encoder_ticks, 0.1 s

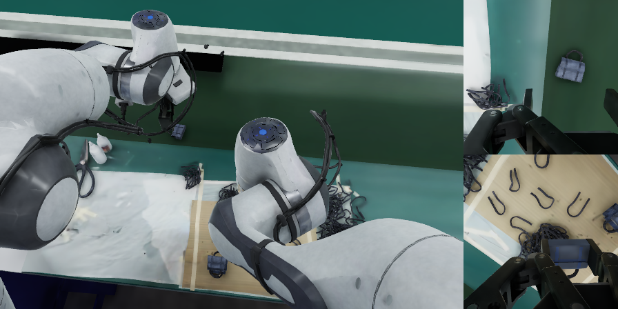R joints 20 -13 16 -151 3 136 -10, 329 -69 171, -2 -5 -100, -68 73 -2, 41. L joints -18 23 6 -113 -1 136 73, 602 185 126, 0 3 -100, 100 7 0, 75. Camera 63 -36 966, 46 5 -89, 10 -99 0
2279,1901,2233,333,2087,3592,1931,41,1848,2309,2120,762,2037,3596,2884,75

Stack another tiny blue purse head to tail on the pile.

2316,1892,2342,296,2163,3657,2279,1,1897,2426,2073,820,2020,3658,3055,76
